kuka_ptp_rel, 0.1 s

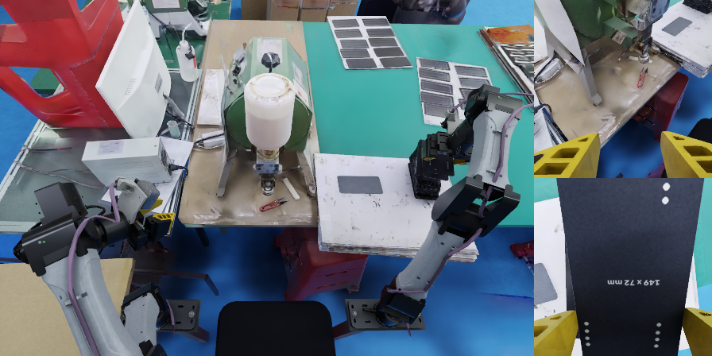R joints -25 121 130 -89 2 -12, 388 -497 212, 16 -10 -98, -23 -97 7, 71. L joints 31 48 68 -88 57 63, 169 250 306, 61 -61 -50, -71 -71 1, 43. Camera -115 40 868, 55 -3 -84, -1 -100 2

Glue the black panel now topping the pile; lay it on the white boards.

R: PTP_REL {A1 -0.10, A2 -0.08, A3 -0.12, A4 0.08, A5 -0.02, A6 -0.10}
R: GRIP(63.2)
L: GRIP(42.0)
